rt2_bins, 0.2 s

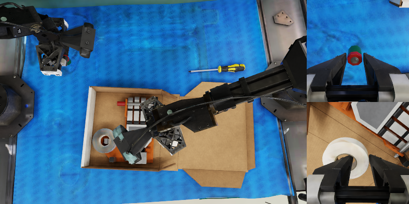R -105 -41 86, 1 -4 -100, 87 48 -1, 25. L 118 241 101, -1 2 -100, -99 10 1, 23. Camera -170 -7 771, 20 -1 -98, -6 -100 0

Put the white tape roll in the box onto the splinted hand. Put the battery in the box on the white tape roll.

0 130 141 128 130 128 100 255 128 128 128 128 128 128 255
